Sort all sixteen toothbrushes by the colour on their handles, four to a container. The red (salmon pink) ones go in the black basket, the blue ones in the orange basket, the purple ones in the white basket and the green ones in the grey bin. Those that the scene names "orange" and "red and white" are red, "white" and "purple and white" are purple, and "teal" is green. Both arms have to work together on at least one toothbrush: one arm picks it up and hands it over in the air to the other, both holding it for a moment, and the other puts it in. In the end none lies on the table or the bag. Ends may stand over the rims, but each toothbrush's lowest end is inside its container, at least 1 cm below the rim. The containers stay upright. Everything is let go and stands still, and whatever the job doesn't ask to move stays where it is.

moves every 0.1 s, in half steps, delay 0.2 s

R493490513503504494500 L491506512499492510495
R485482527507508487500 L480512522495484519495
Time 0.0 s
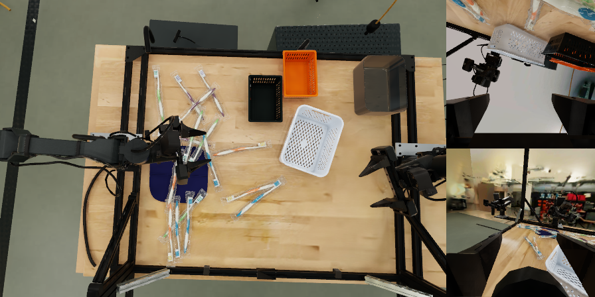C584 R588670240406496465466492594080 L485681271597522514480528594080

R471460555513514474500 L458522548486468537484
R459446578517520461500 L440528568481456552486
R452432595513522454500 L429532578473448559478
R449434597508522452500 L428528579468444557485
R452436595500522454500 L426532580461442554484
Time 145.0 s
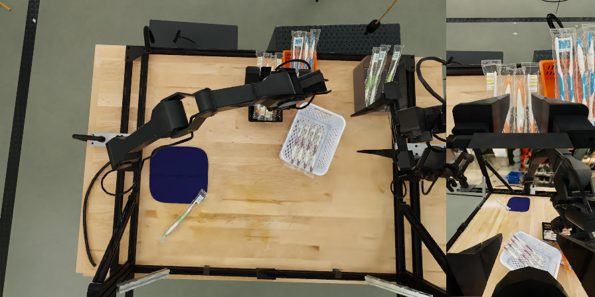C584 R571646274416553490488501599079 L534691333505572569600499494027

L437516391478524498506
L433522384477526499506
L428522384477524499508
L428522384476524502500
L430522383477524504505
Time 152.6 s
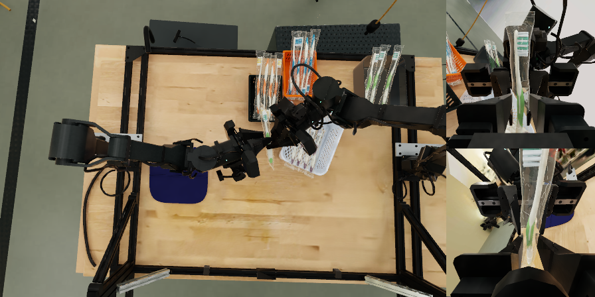C584 R523672270420520444472571565017 L526666277594505535528429435029

L499504503
hold
hold
R507500505 L486504496
R513494511 L474500490
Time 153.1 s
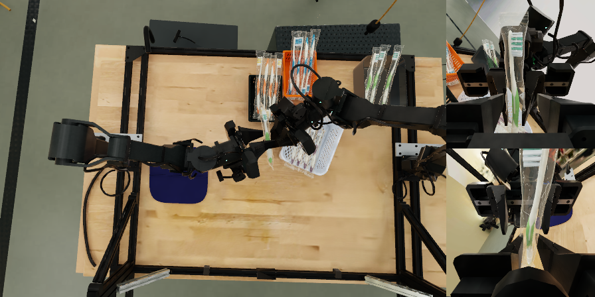C584 R523672270420521444473571565017 L526666277594505535528429435042

R540492526500510491490 L448502481488502500500
R563486538498522485490 L432500476477502499500
R590484555499540473490 L431506479450504501514
R607486564499554466490 L439506481431506500514
R619490569499560462490 L444508486416502501519
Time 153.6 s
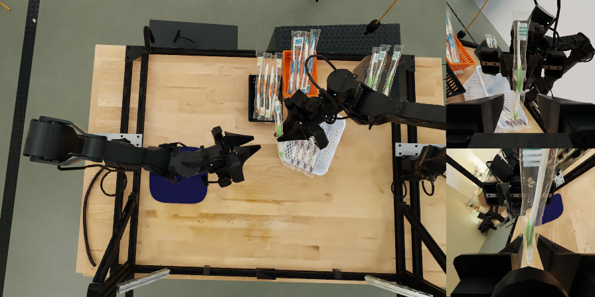C584 R533669276416526452485573567017 L515666273594508533527422443044

R621496572498560460490 L446510485412500503512
R622502571496558456490 L447510486412494506516
R624508570497556454490 L449510487411490509510
R625510568497554454490 L449510487412486510510
R623514569494552453490 L449510487414482514505
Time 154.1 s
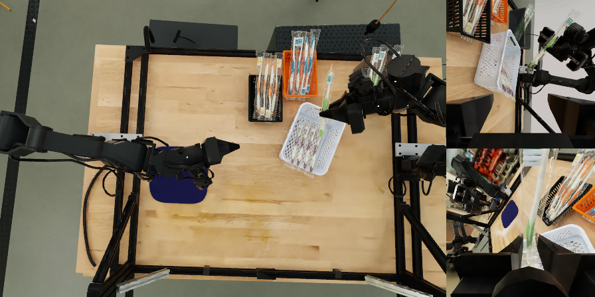C584 R562667293418557495543568559017 L501668269592532522530405510072

R625520568493550451490 L451508486417476515500
R625524568492548452490 L449510487416472517500
R627528567491544450490 L449512487418468518500
R627532567488542450490 L450510489419466520500
R626538565486538450490 L454510487425464521500
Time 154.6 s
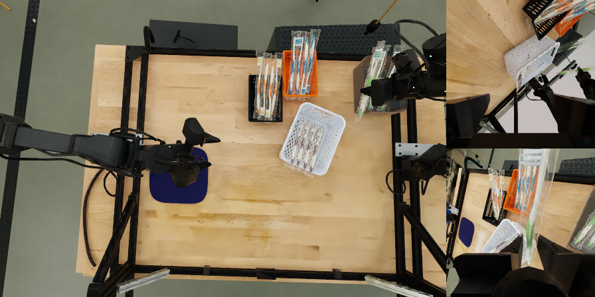C584 R594672310452585520586543527017 L488671266583555510529442576079

R622542562484536451490 L456508488430462523500
R601556549486528459490 L468504488450472517500
R582566537488522466490 L477504497467480511500
R545580514491512480490 L489502497485492506500
R518586499496506493490
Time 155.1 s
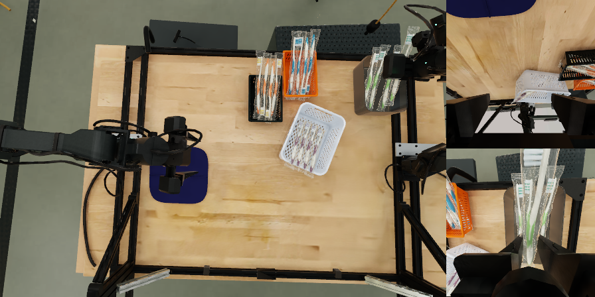C584 R622683325494598517600506496017 L478673264571570498506496600079

R505578493
R502562495
R499538498
R500524500
R500510500500500500514
